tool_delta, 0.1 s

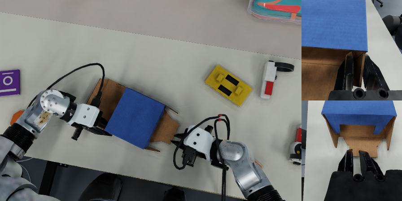R 65 850 115, -74 60 29, 38 2 92, 10. L -107 866 139, 78 54 -32, -36 -2 -93, 11. Camera 899, 0 97 25, 100 0 0

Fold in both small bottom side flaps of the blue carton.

R500500500500500500490 L500500500500500500490
